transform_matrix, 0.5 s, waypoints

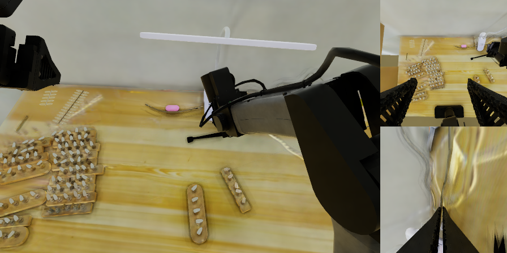R 470 -81 29, 70 -21 -68, -70 -1 -71, 6. L 279 268 323, 50 -2 -87, -3 -100 0, 94. Camera 43 -10 559, 56 9 -83, 9 -100 -4
right matrix: -0.141 -0.702 0.698 0.470 -0.978 -0.013 -0.210 -0.081 0.157 -0.712 -0.685 0.029; gripper: 0.006
left matrix: 0.865 -0.035 0.500 0.279 -0.031 -0.999 -0.016 0.268 0.501 -0.001 -0.866 0.323; gripper: 0.094

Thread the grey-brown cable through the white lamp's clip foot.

right matrix: -0.139 -0.709 0.691 0.466 -0.977 -0.016 -0.213 -0.081 0.162 -0.705 -0.690 0.029; gripper: 0.018
left matrix: 0.865 -0.035 0.501 0.279 -0.031 -0.999 -0.017 0.268 0.501 -0.001 -0.866 0.323
